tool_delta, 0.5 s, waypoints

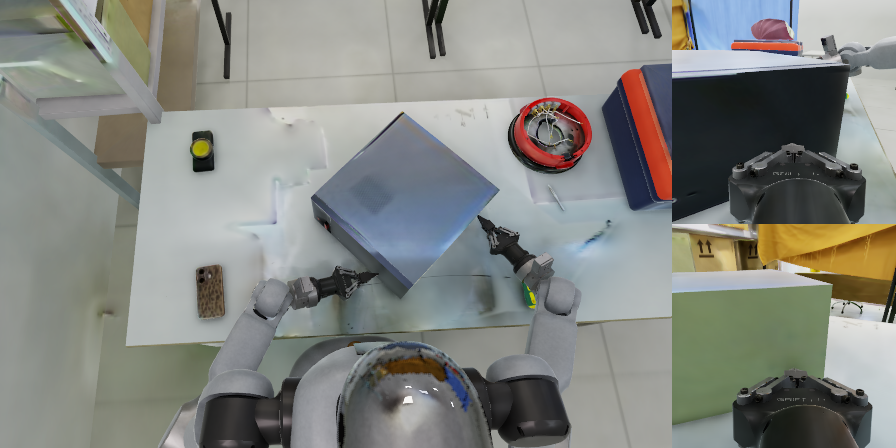R 400 1174 405, -48 30 83, 87 2 49, 0. L 97 1166 238, 92 28 28, 30 -2 -95, 0. Camera 1228, -1 95 31, 100 1 0

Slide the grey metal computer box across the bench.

R527505512501503498500 L526493505501504503500
